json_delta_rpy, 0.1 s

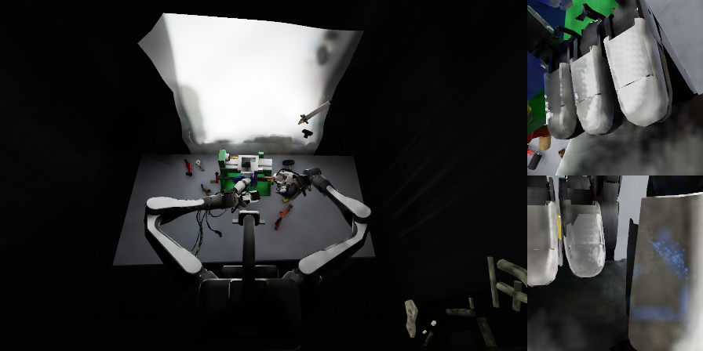R 499 -115 134, 83 52 -22, 26 0 97, 14, tips 40 94 67, 43 53 72, 26 76 4, 40 74 -8, 53 73 -26. L 487 20 113, 100 -4 -1, -1 -1 -100, 16, tips 37 -94 69, 36 -51 71, 20 -73 12, 33 -72 -2, 47 -71 -16. Camera -172 -18 1301, 51 -3 -86, -1 -100 2

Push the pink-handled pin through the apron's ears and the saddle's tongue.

{"right": {"position": {"x": 0.9, "y": 0.8, "z": -0.1}, "grip": 0.00}, "left": {"grip": 0.00}}
